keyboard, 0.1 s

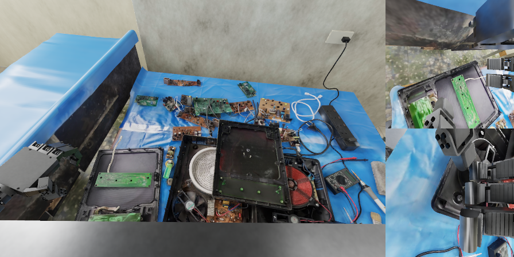R 408 690 70, -31 94 11, -29 1 -96, 0, tips -62 -84 119, -58 -90 114, -31 -92 92, -6 -90 64. L -413 546 241, 0 100 -5, -18 5 98, 78, tips -58 69 138, -74 156 130, -52 182 130, -11 105 32. Base. Camera 762, -1 78 62, 100 1 0

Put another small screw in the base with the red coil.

R> f2
